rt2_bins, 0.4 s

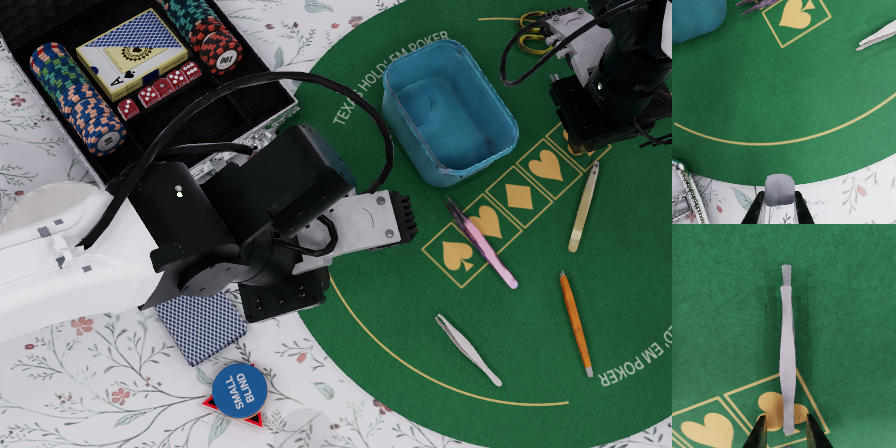R 416 -294 15, -1 0 -100, 34 -94 0, 24. L 263 -13 80, 23 -38 -90, -96 -24 -14, 17. Camera -16 6 879, 36 -5 -93, -1 -100 5

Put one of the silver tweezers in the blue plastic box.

0 128 128 128 128 128 128 217 113 121 136 112 86 95 214
